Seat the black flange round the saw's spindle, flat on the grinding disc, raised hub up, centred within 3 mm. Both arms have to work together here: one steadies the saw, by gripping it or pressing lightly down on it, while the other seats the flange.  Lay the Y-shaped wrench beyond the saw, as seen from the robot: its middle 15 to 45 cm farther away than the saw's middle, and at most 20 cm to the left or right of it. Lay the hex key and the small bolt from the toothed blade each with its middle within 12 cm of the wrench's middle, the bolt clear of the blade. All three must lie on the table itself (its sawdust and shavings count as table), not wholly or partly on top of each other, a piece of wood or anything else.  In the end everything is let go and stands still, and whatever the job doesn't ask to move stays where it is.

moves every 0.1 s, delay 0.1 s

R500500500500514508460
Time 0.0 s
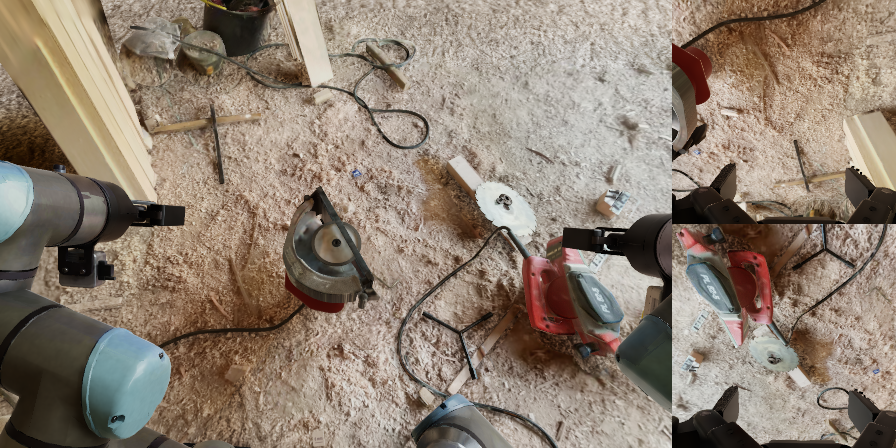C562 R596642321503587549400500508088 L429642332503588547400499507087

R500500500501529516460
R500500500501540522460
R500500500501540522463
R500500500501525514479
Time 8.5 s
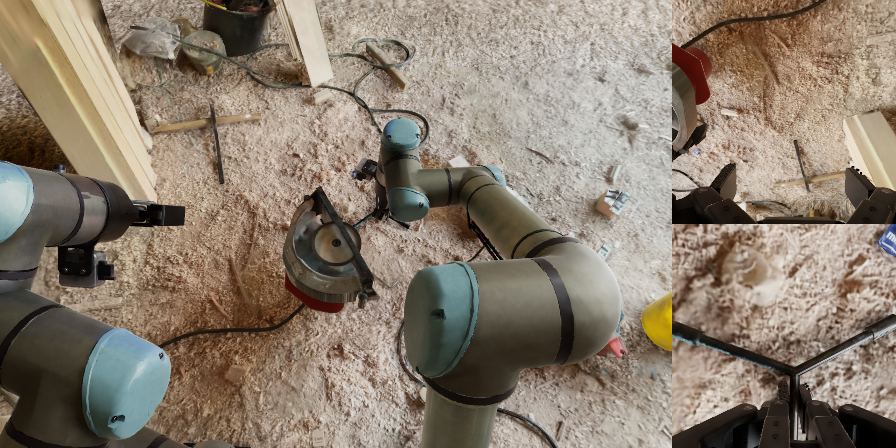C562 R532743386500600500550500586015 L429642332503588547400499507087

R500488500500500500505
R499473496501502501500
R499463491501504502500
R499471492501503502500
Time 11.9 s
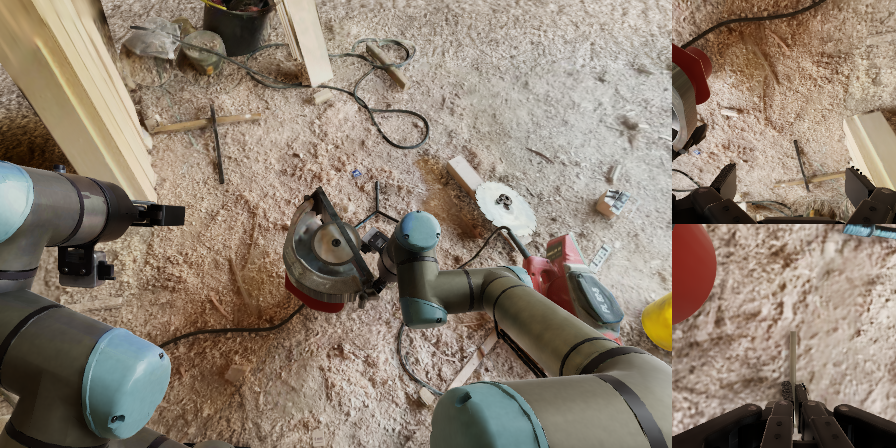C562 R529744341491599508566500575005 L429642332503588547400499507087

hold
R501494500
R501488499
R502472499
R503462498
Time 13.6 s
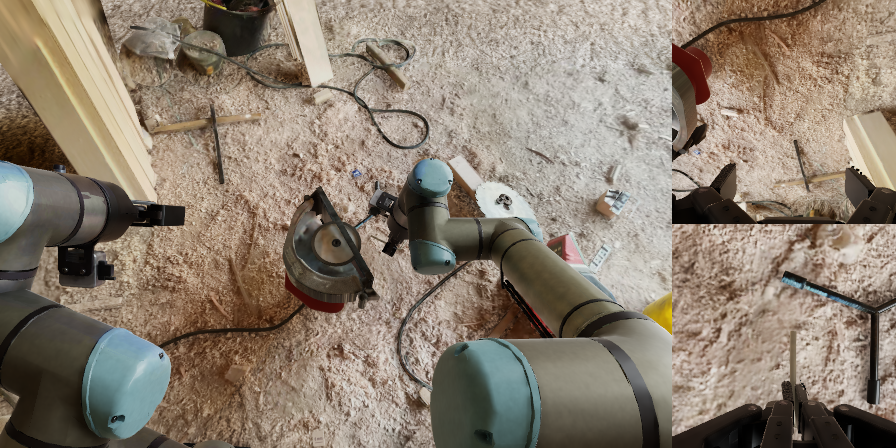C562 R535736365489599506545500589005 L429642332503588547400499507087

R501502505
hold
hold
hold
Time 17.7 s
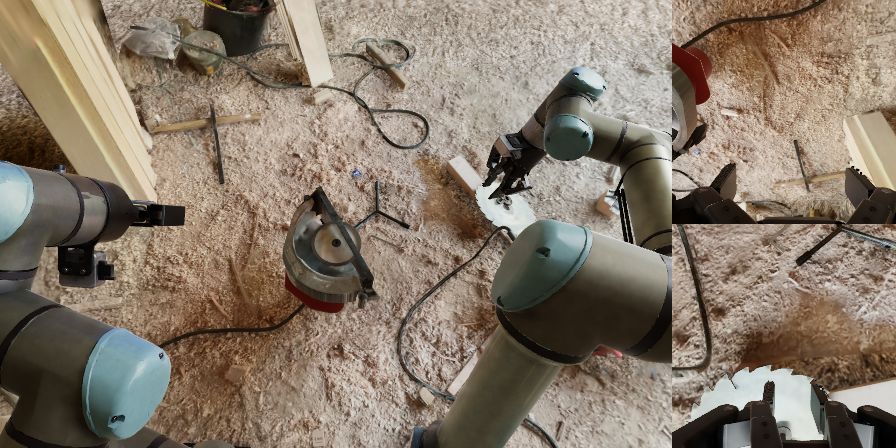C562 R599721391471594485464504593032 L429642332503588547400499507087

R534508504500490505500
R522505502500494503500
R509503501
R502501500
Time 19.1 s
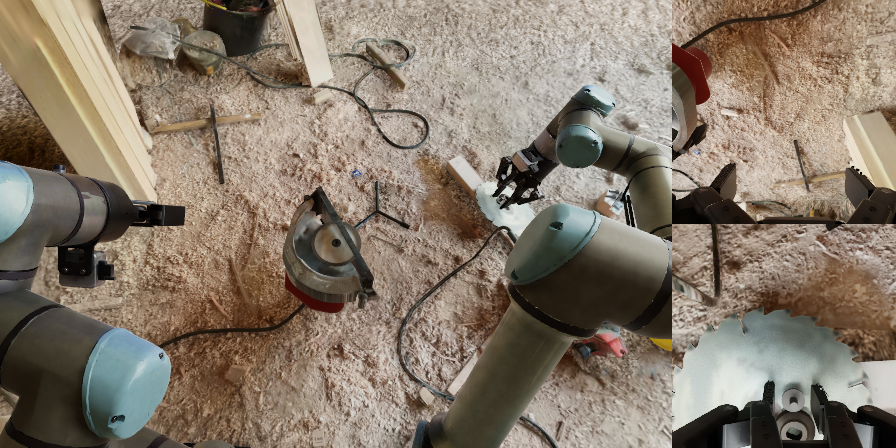C562 R605733391468593482455501589032 L429642332503588547400499507087

hold
R499500500500500501468
R500500500500500500468
R500500500500500500470
R501500500500500500481
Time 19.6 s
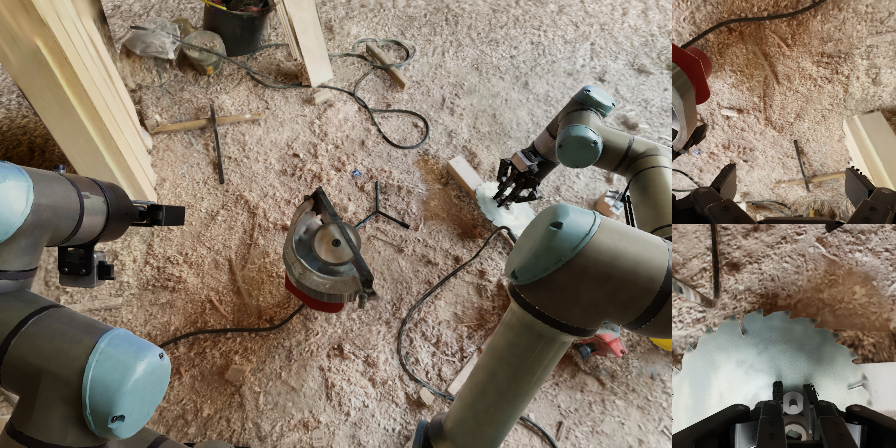C562 R604733391467593482455501589019 L429642332503588547400499507087

R500500500500500500481
R500500500500500500481
R502494501
R504489502
R503474505502500498490
R501462507503500496490
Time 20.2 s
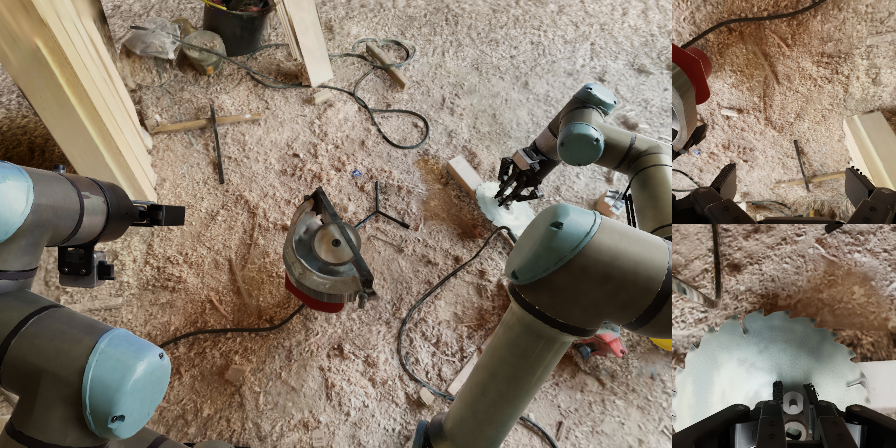C562 R605731391467593482455501590019 L429642332503588547400499507087

R486450508506500489490
R473448508508500484490
R476465505507500487490
R490484502503500495490
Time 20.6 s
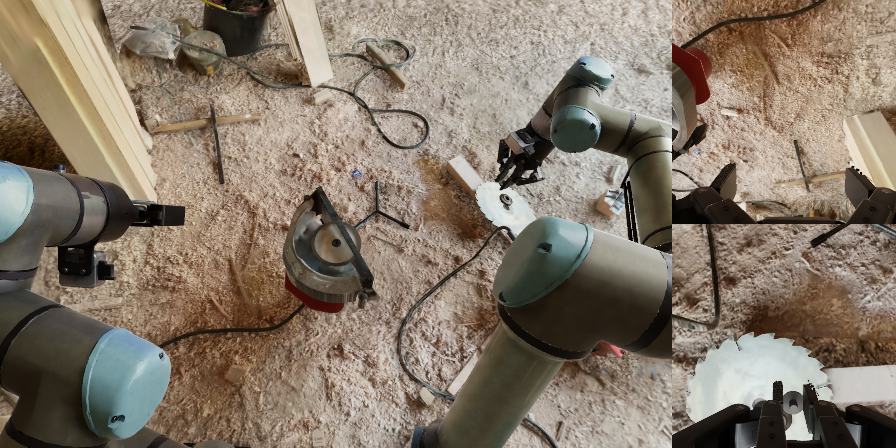C562 R600715394480597489456501590019 L429642332503588547400499507087

hold
hold
hold
hold
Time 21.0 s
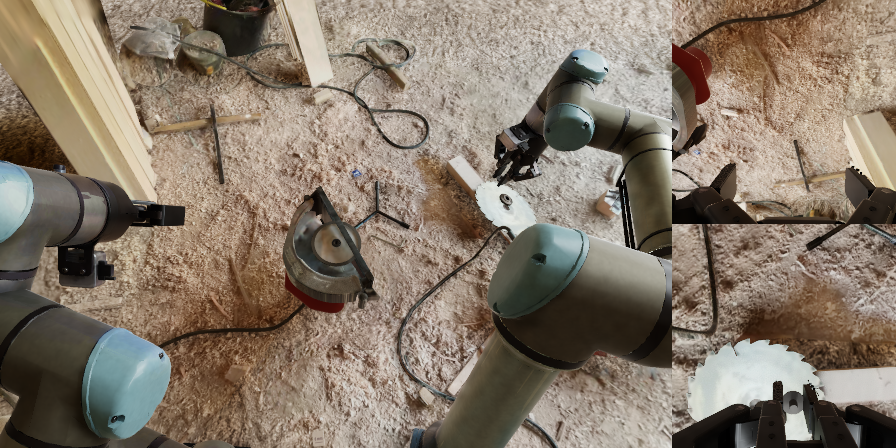C562 R598713394482598490456501590019 L429642332503588547400499507087

R485507504501500498490
R446526511502499494490
R397548515504499489490
R366560511506499487490
R408539504504500491490
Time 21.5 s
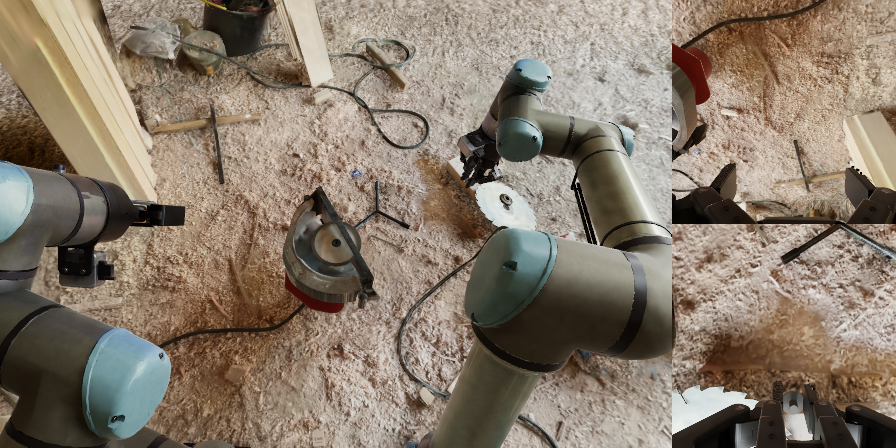C562 R569727399493600495455502589019 L429642332503588547400499507087

R420532496505500493490
R444522494504501496490
R452520494503500497490
R489505498
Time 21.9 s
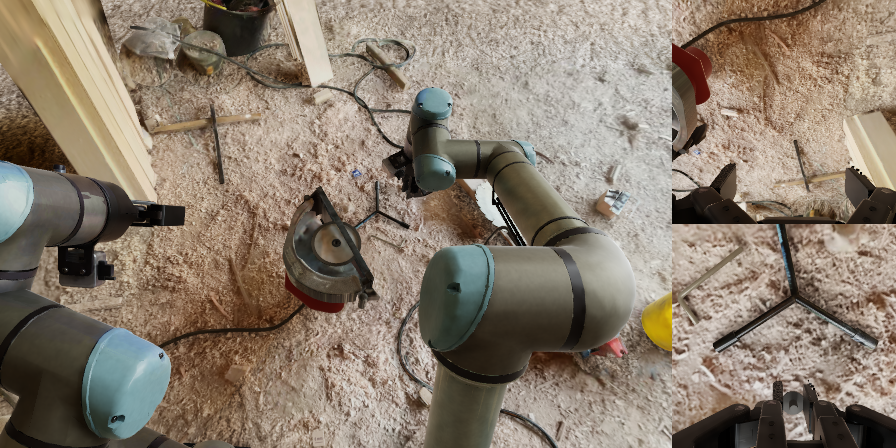C562 R545736398500600500455500590019 L429642332503588547400499507087

hold
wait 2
R500507500
R500519500
R500525500
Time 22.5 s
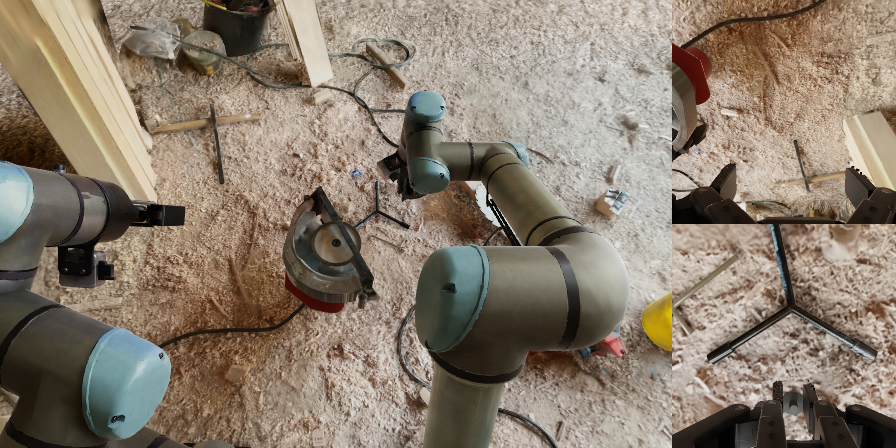C562 R545739398500600500455500589019 L429642332503588547400499507087

R500517499
R500506499
hold
hold
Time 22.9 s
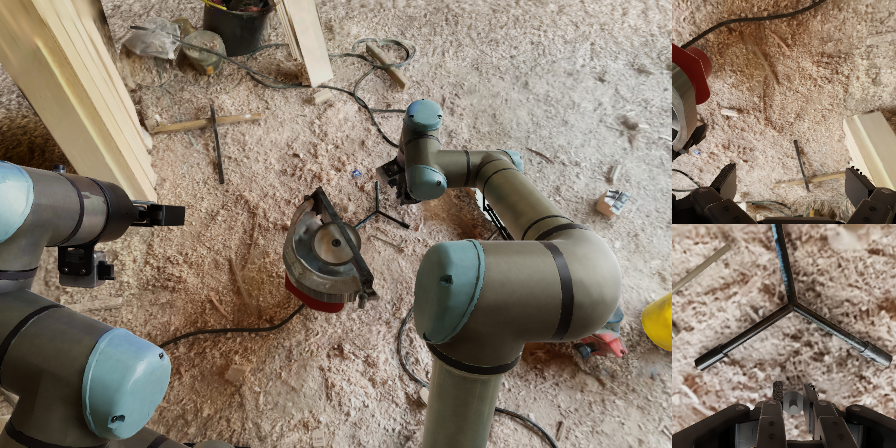C562 R545743398500600499455500589019 L429642332503588547400499507087

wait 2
R500500500500500500529
R500500500500500500529
R500494500500500500529
R500488500500500500521
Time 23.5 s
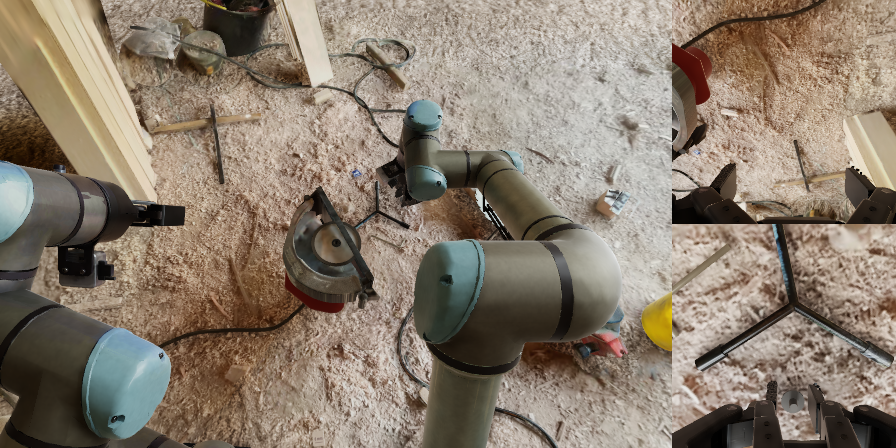C562 R545743398500600499455501589040 L429642332503588547400499507087

R504473500499500502508
R509462501499500504500
R522452501495501511500
R532450500492501516500
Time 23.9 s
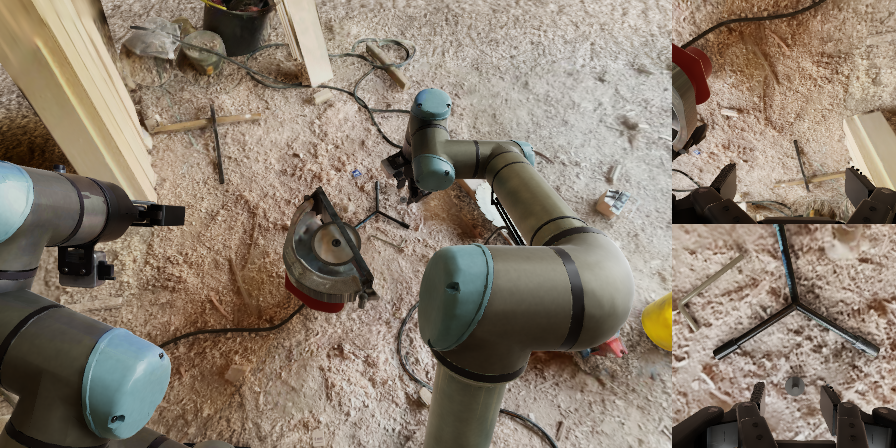C562 R547732397495600497455501589048 L429642332503588547400499507087

R542449501490500519500
R544452500490500519500
R530470501494500512500
R513488500498501506500
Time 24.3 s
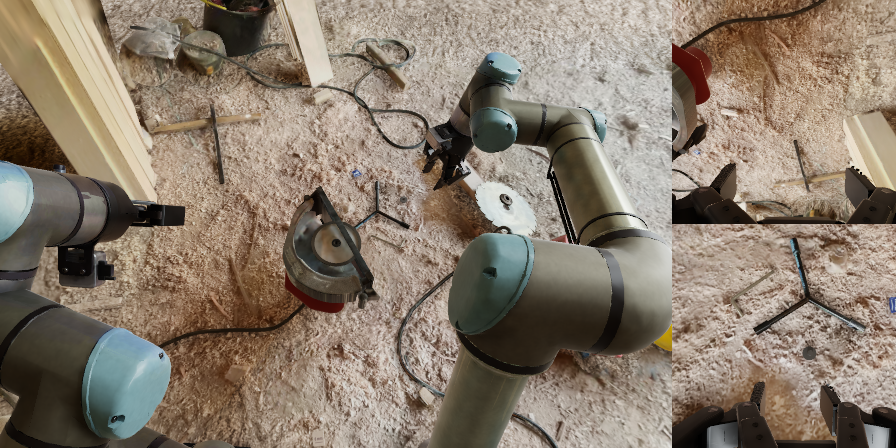C562 R561717397475596486455501589048 L429642332503588547400499507087

hold
hold
R500498501
R500498501
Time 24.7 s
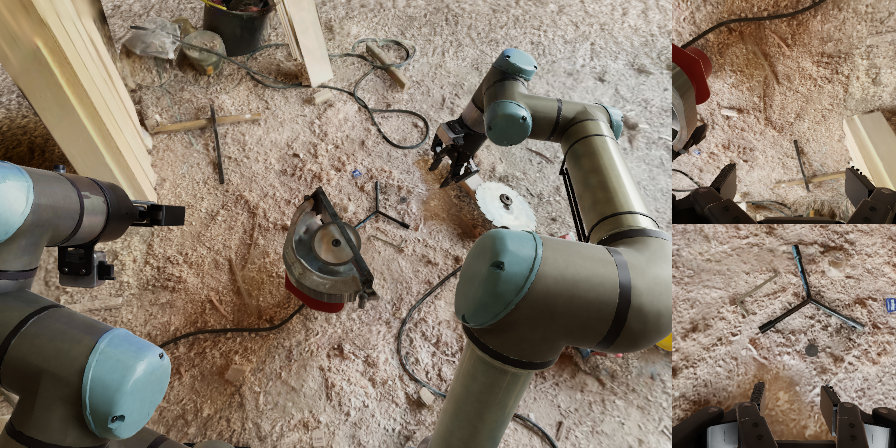C562 R562716397472595486456501590048 L429642332503588547400499507087

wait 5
R532506504499500500500
R603520507498500502500
R668534501497499504500
R625528496497499504500
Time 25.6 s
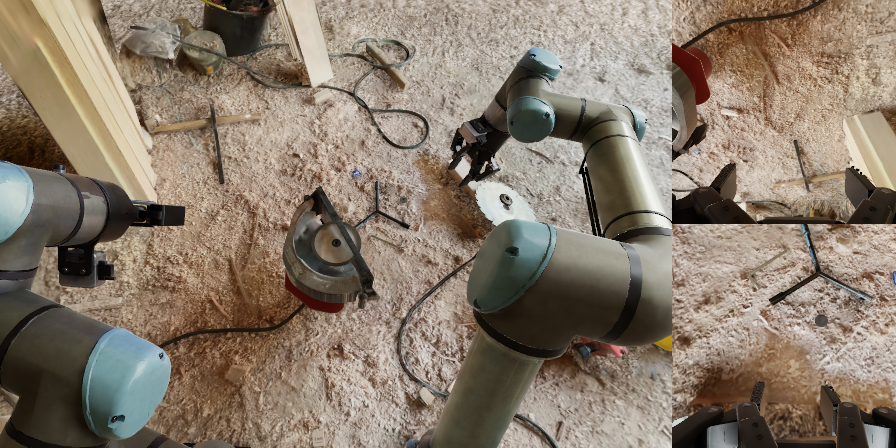C562 R584719398471594485456501590048 L429642332503588547400499507087

R585520491498500503500
R530509495
R525508496
R499503499
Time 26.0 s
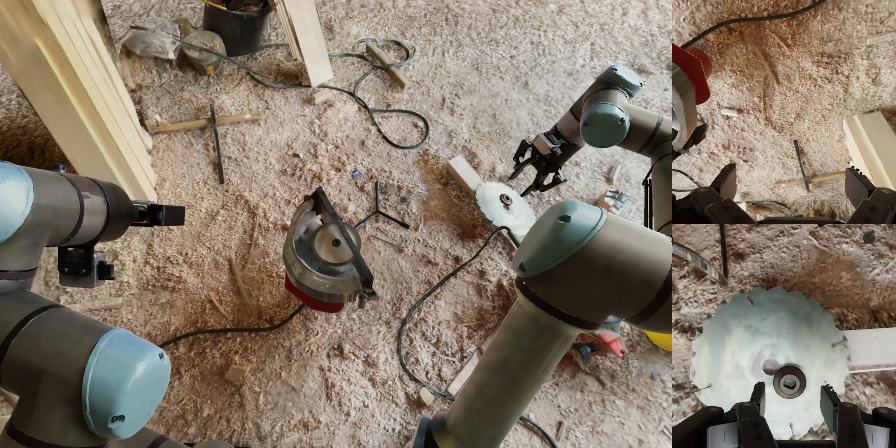C562 R614725396467593483456501590048 L429642332503588547400499507087

R499503499
R500502499
hold
hold
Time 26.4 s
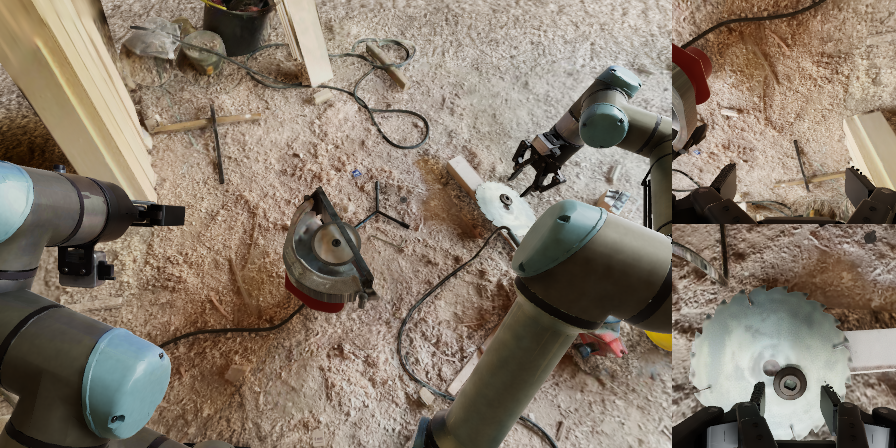C562 R614725396467593483456501590048 L429642332503588547400499507087

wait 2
R496512498
R489534494
R486543492
R490528495
R497508499
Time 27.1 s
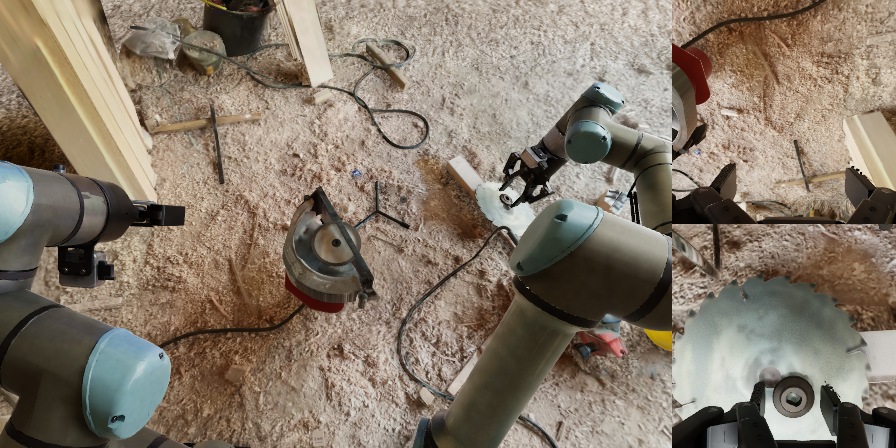C562 R610737394467593483456501590048 L429642332503588547400499507087

hold
hold
hold
R500499501500500500460
R500499501500500500460
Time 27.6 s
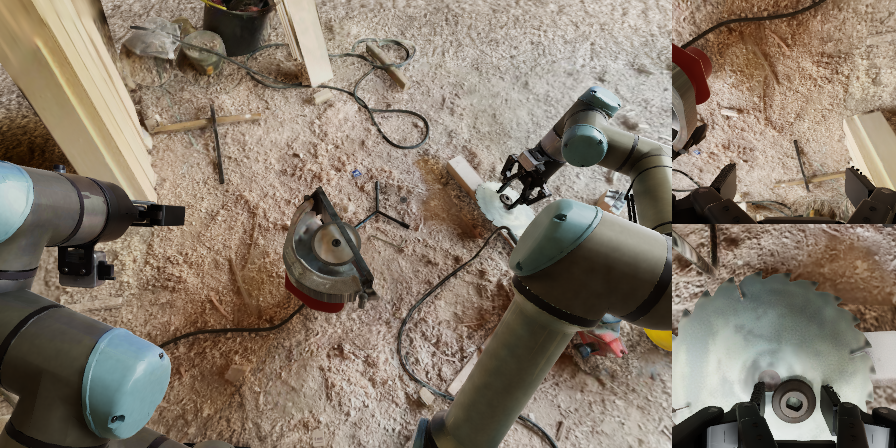C562 R610737394467593483456501590047 L429642332503588547400499507087

R500500501500500500460
R500500500500500500464
R500500500500500500464
R500500500500500500464
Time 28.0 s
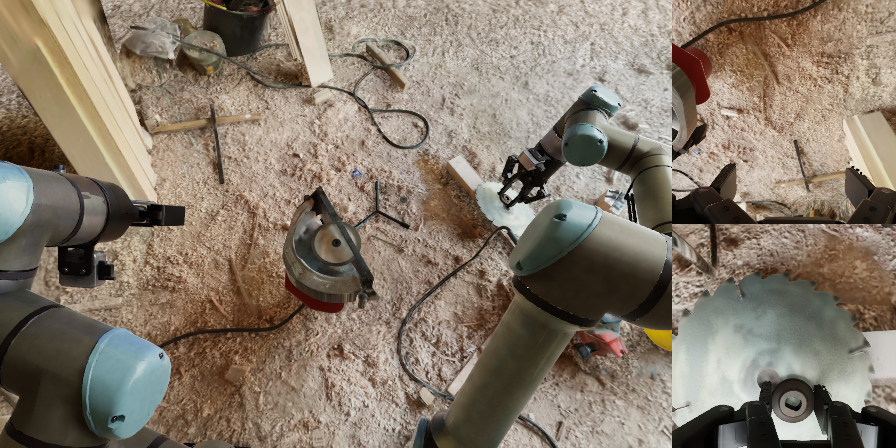C562 R610737394467593483456501590037 L429642332503588547400499507087

R502495501
R503489502
R503474502502500498490
R501462501503500496490
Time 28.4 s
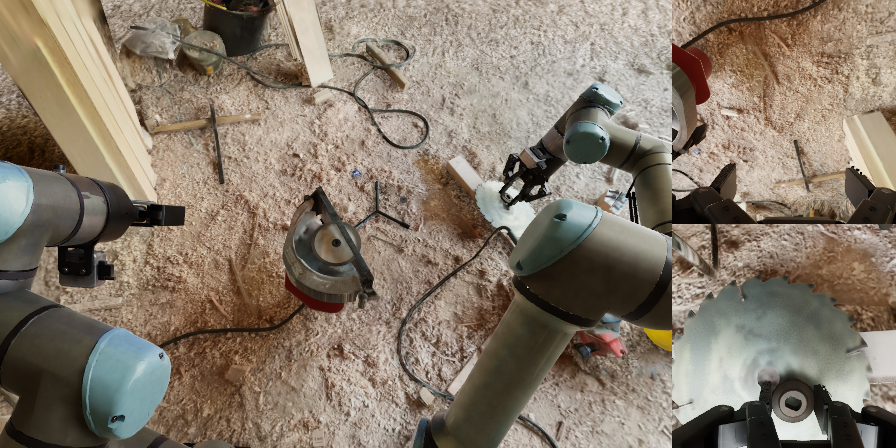C562 R611734394467593483456501590037 L429642332503588547400499507087

R489450494506500489490
R476448488508499484490
R464449482511499480490
R461452481511500480490
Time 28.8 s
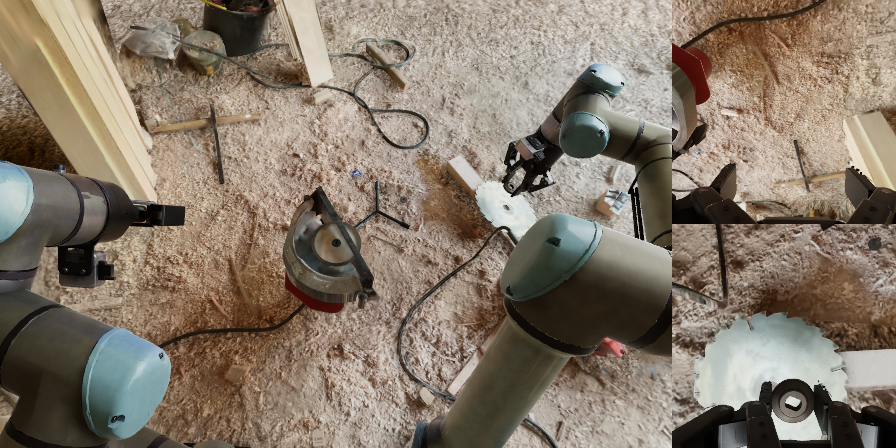C562 R604716391484598491455501589037 L429642332503588547400499507087

R459455479508500485490
R459455479506500489490
R458455479503500495490
R457456478502500497490
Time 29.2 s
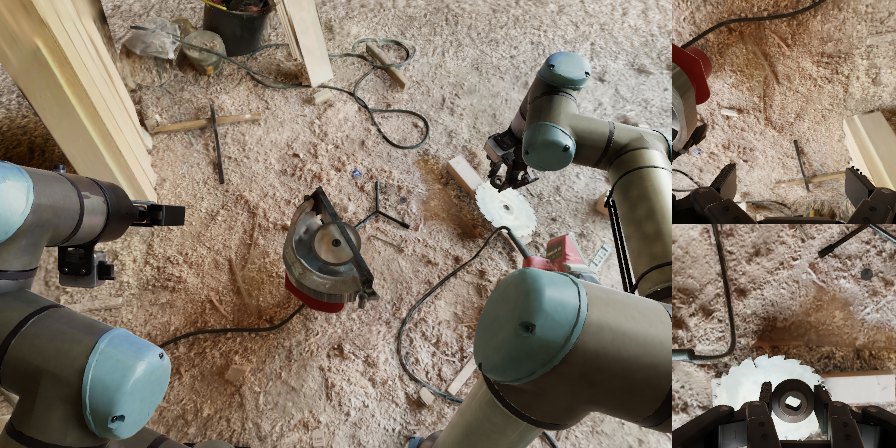C562 R589700384500600500455500589037 L429642332503588547400499507087

R457455479
R458455479
R458455479
R458454478
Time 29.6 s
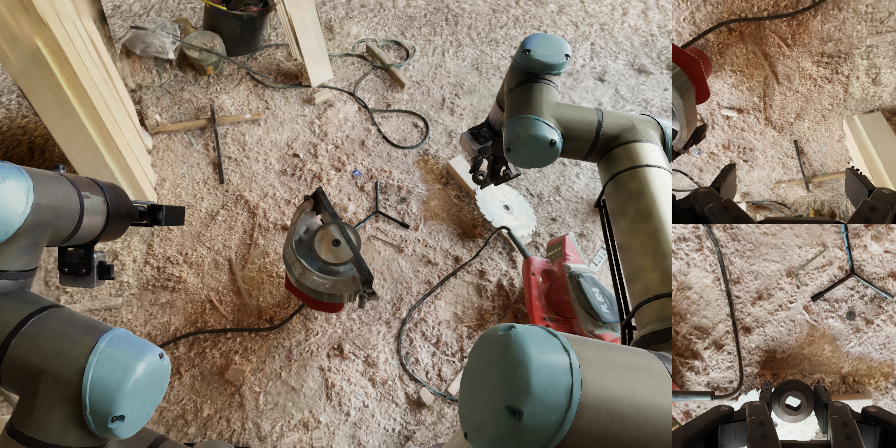C562 R575687377500600500455500589037 L429642332503588547400499507087

R473470486
R489486494
hold
hold
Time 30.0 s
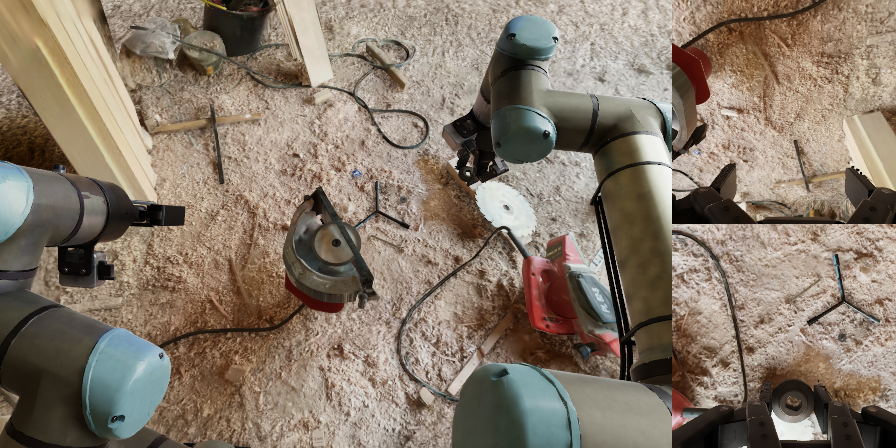C562 R566677373500600500455500589037 L429642332503588547400499507087

L500500500501508499460
L501500500502516498460
L501500500503522498460
L501501500503522498462
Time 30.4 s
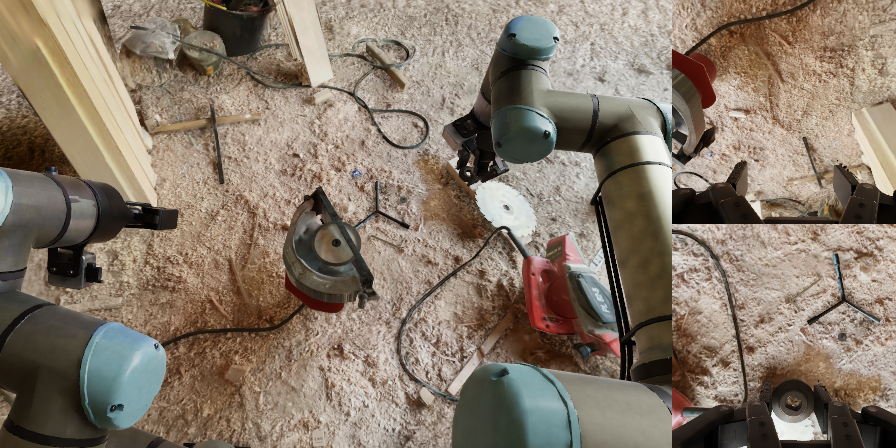C562 R566677373500600500455500589037 L429642331512587548403501523057

L500501500502513499477
L500501501501505499488
hold
hold
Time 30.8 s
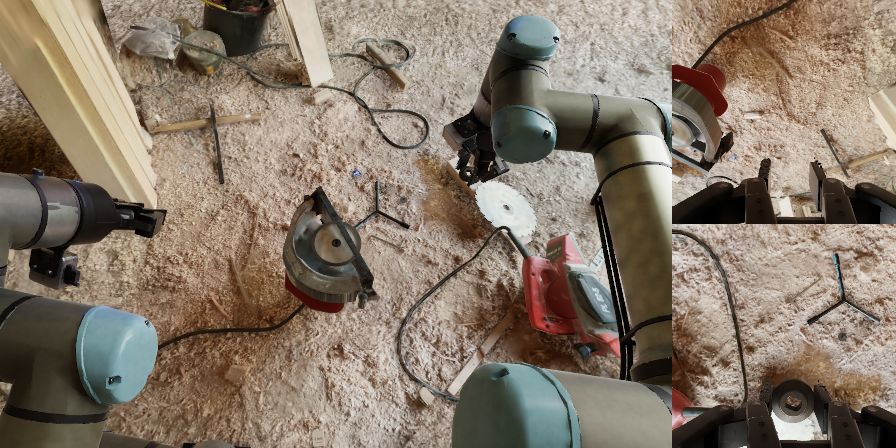C562 R566677373500600500455500589037 L429642332519586548406502534034

hold
hold
L505506503500503500500
L522518510501509500500
L545536517502519499500
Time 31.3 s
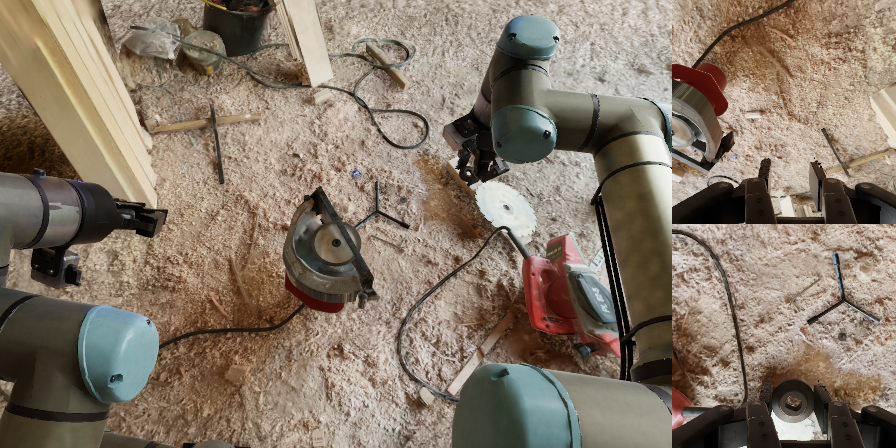C562 R566677373500600500455500589037 L431644333520586547407501537034

L567553518503527498500
L579564512503533497500
L584568501504535497500
L580566490505534496500
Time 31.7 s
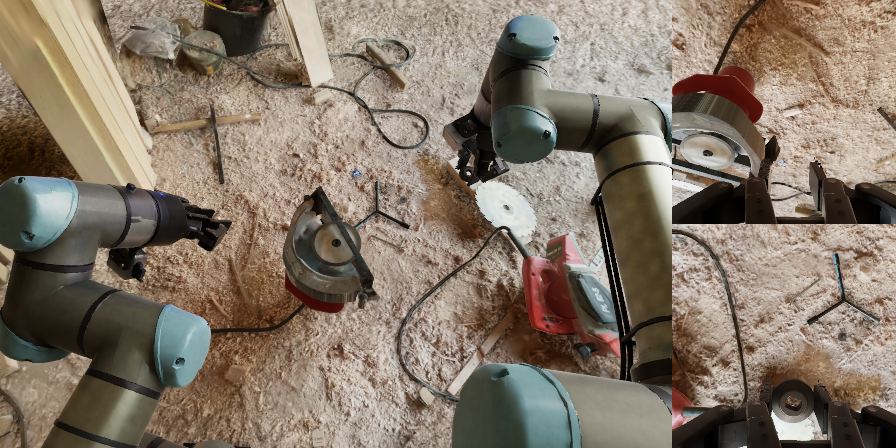C562 R566677373500600500455500589037 L454662337537583541424502565034

L570559481505531496500
L553547478504525497500
L533529482503517498500
L514513491501508499500
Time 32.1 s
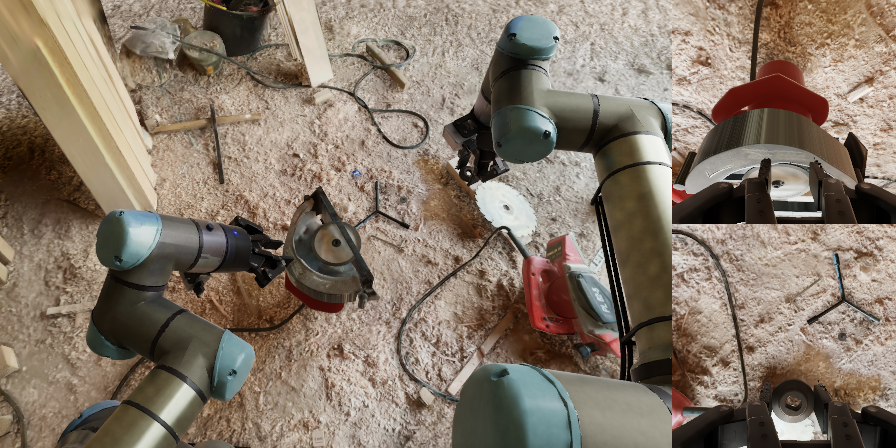C562 R566677373500600500455500589037 L477683331553579529452500588034

L504502498
hold
hold
hold
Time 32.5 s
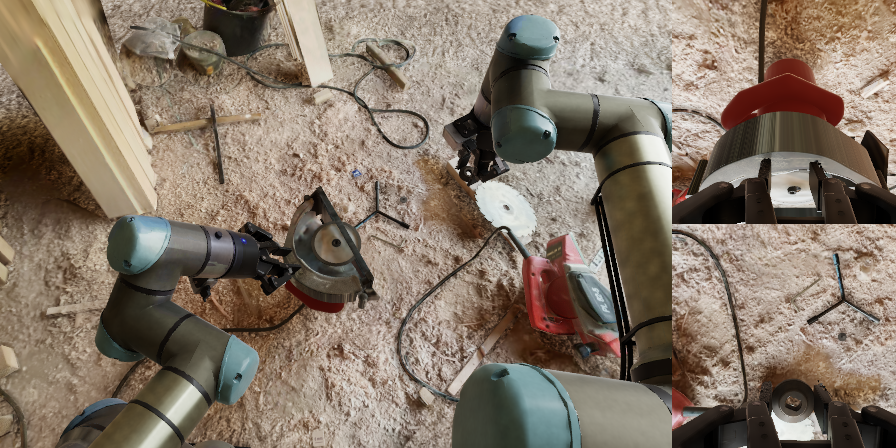C562 R566677373500600500455500589037 L479684330555579527456500590034

hold
L500500500
L500502500
L500502500
L500503500
L500503499
L500504499
L500503499
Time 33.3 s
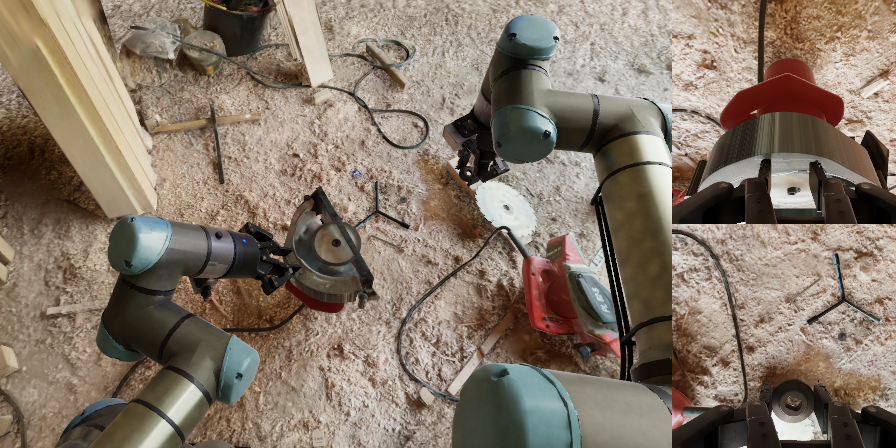C562 R566677373500600500455500589037 L480685330555579527456500590034

L500503500
L500503500
L500504500
L500503499
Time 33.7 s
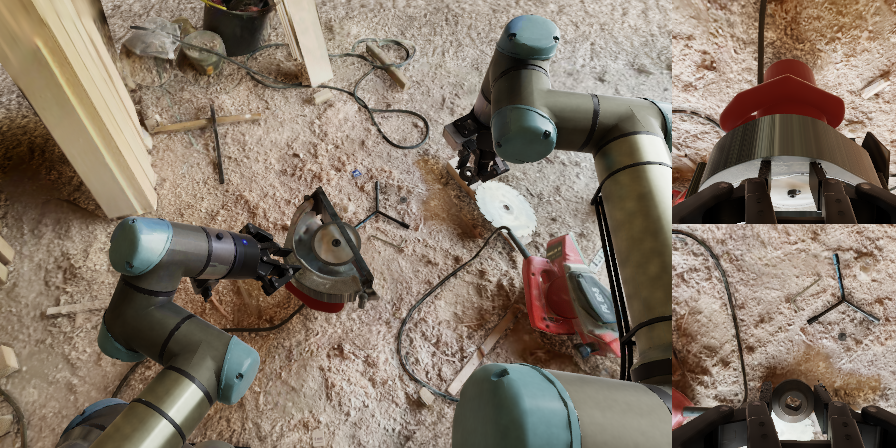C562 R566677373500600500455500589037 L480686330555579527456500590034

L500503499
L500503499
L500500500
hold
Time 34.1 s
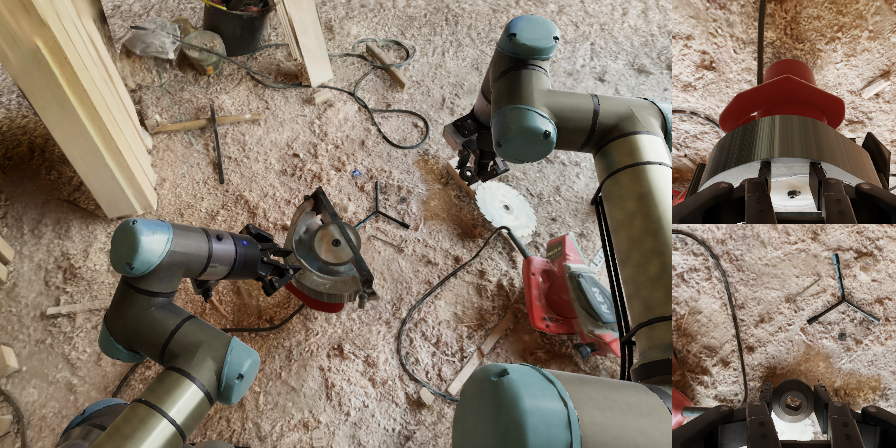C562 R566677373500600500455500589037 L480686330555579527456500590034

L500499500
hold
L500500500
L500502500
L500502500
L500502500
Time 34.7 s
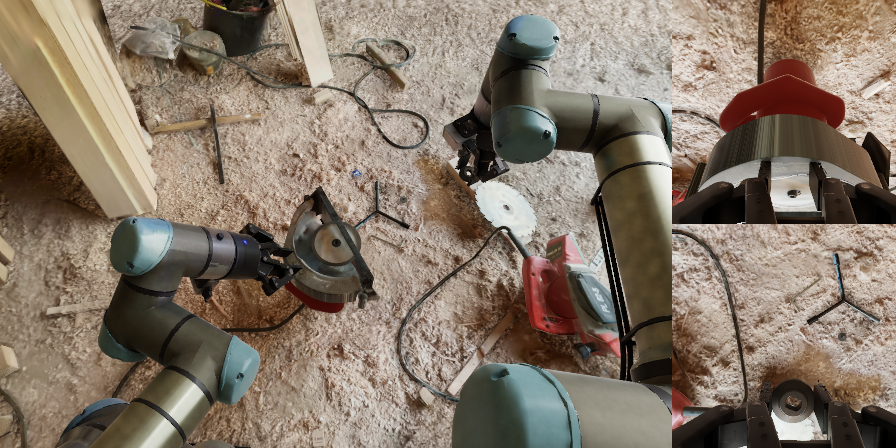C562 R566677373500600500455500589037 L480686330555579527456500590034

hold
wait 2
R489500498
R460502492
R422504480
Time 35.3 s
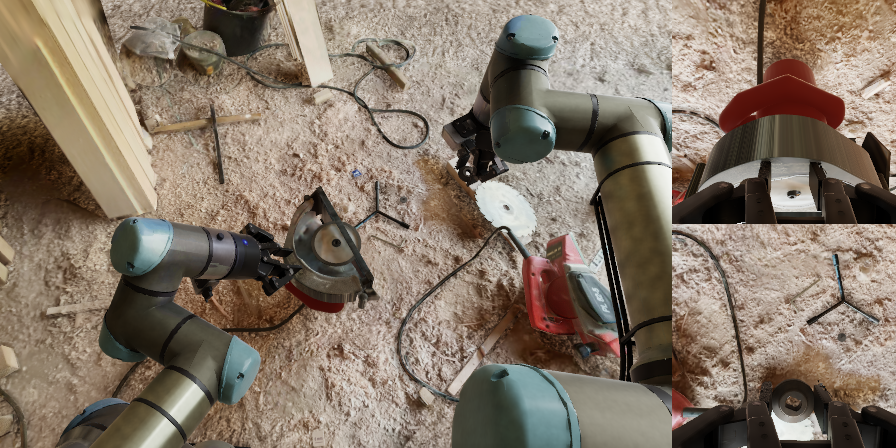C562 R562677373501600500455500589037 L480686330555579527456500590034

R391506465
R377507450
R378507439
R391507434
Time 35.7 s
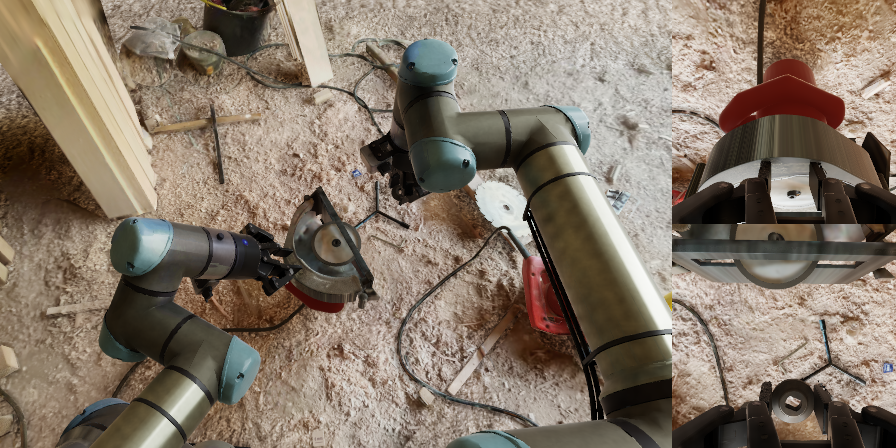C562 R520679358501600500455500589037 L480686330555579527456500590034

R415506439
R446504457
R476502479
R494501495
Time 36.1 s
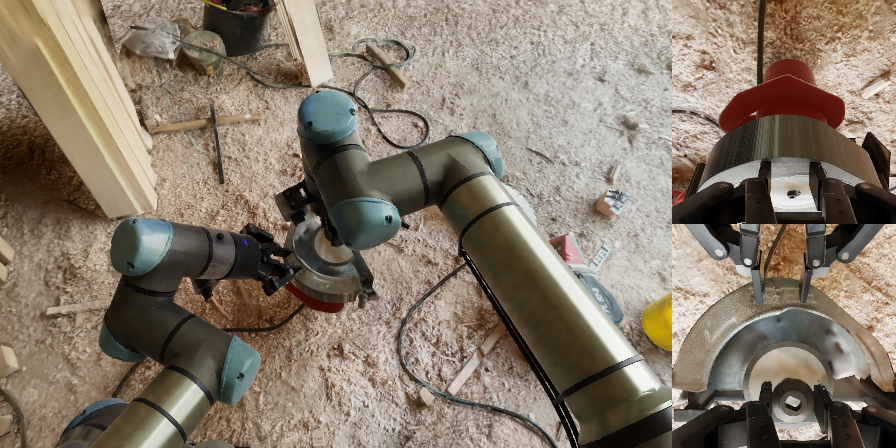C562 R497680341501600500455500589037 L480686330555579527456500590034

hold
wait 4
R500510500
R500527500
R501534500
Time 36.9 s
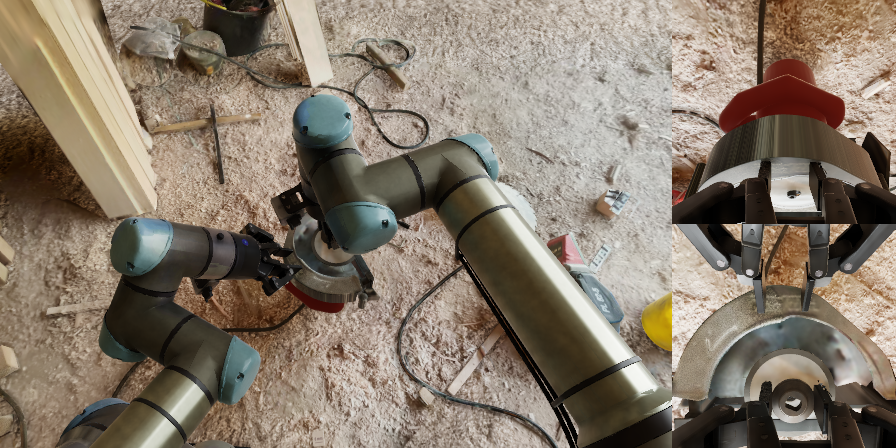C562 R497683341500600500455500589037 L480686330555579527456500590034

R501523500
R501507501
hold
hold
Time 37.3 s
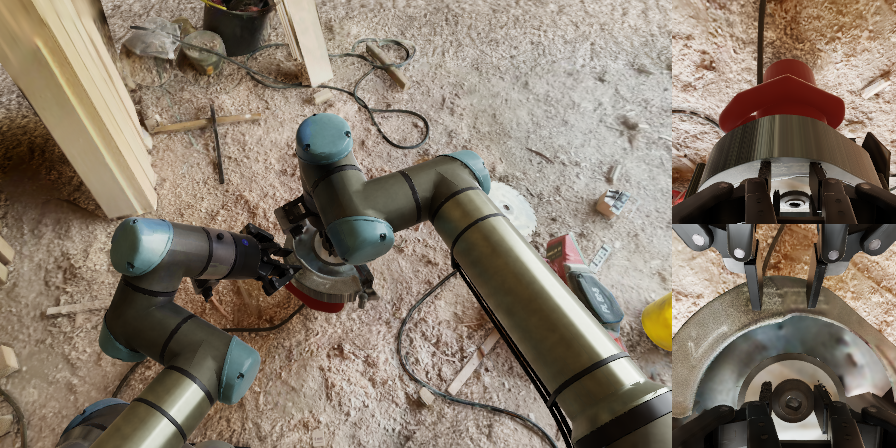C562 R497690341501600500455500589037 L480686330555579527456500590034

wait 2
R502501501
R507501504
R510502505
R507501503
R502501500
hold
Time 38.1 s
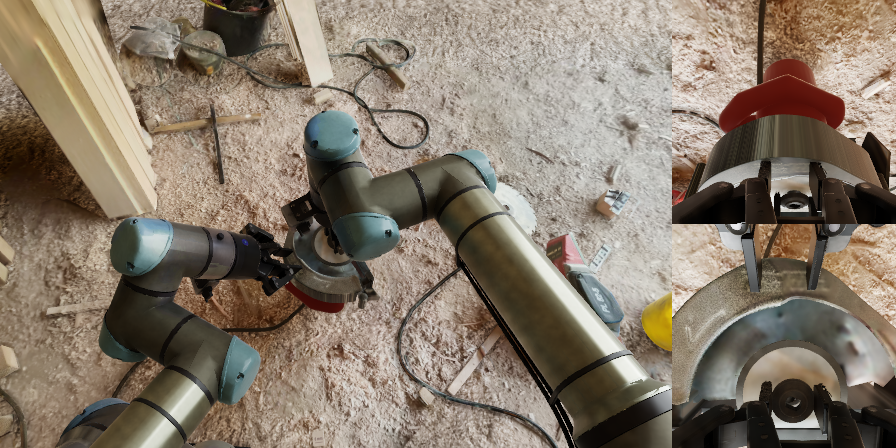C562 R500690343501600500455500589037 L480686330555579527456500590034

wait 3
R500501500
hold
R500502500
R500502500
R500503500
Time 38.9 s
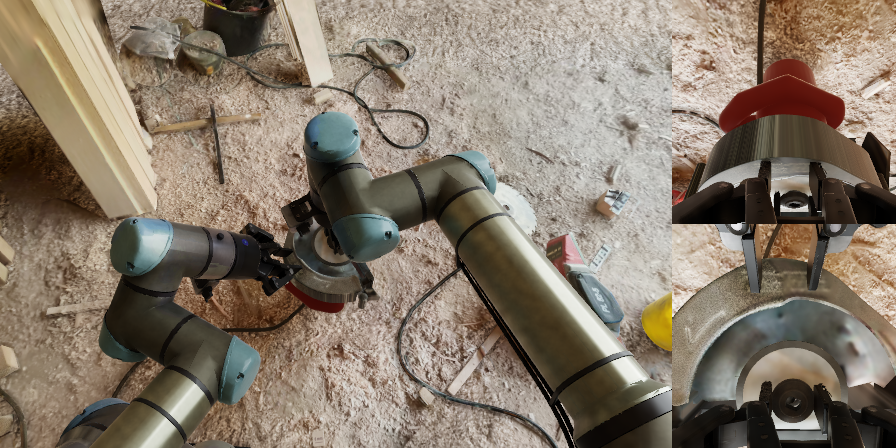C562 R499690342501600500455500589037 L480686330555579527456500590034

R500503500
R500503500
R500503500
R500503500
